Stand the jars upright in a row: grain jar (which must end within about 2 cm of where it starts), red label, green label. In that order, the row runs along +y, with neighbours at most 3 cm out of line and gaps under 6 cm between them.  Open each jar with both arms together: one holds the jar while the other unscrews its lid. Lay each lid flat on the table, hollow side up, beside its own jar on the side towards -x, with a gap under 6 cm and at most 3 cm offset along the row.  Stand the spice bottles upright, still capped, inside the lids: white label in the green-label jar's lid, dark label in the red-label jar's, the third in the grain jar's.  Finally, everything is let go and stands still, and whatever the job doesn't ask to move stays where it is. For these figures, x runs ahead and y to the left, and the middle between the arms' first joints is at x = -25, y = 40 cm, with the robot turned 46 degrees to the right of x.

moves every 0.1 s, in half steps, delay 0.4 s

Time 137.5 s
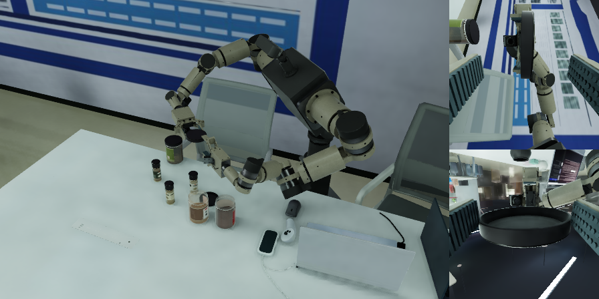C534 R469745636541512409591499541072e478711752 L477742622452500588500400500059e556758596

L495500509
L495500509e505508498
L497498507e506510496
L498502506
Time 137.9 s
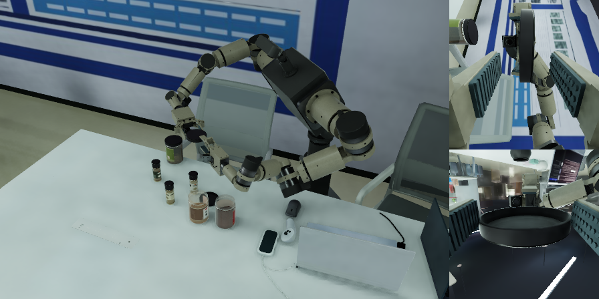C534 R469745636541512409591499541072e478711752 L476742624452500588500400500042e557758597

L498500506
L498500506
L498500506
L499500504
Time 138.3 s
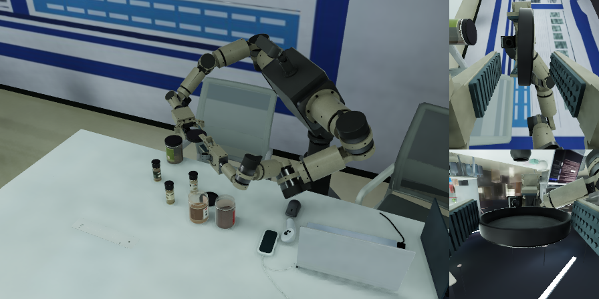C534 R469745636541512409591499541072e478711752 L475742626452500588500400500042e557758597

L497500503
L496500505
hold
L499500502e507510494
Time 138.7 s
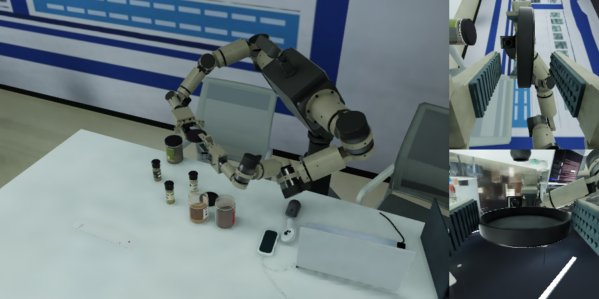C534 R469745636541512409591499541072e478711752 L474742627452500588500400500042e557758598

L499500504e507510494
L499504504
L499500504
L499500504
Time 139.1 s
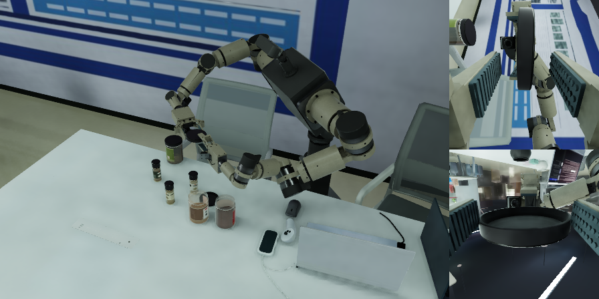C534 R469745636541512409591499541072e478711752 L474741627452500588500400500042e557759598

L498500506
L498500506
hold
hold
